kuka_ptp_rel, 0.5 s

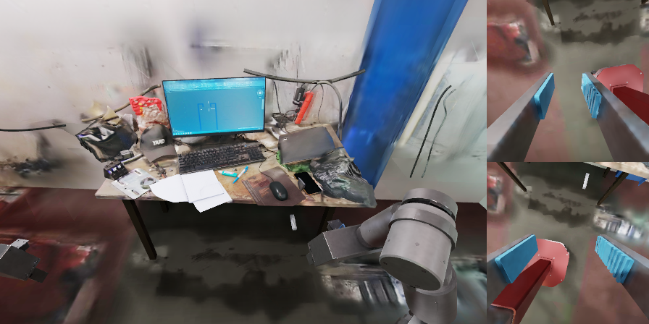R joints 140 -105 53 111 16 -140 -139, 332 -201 259, 34 8 -94, 21 -98 0, 74. L joints -101 -55 90 -126 -43 117 -14, 334 501 191, 21 -3 -98, -17 -99 0, 35. Torso joints 194. Base. Head 0 39. Camera 53 0 751, 79 -2 -62, -2 -100 0

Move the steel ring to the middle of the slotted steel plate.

L: GRIP(34.2)
SET_base({forward 25.1, left -2.0, turn_left -0.22})
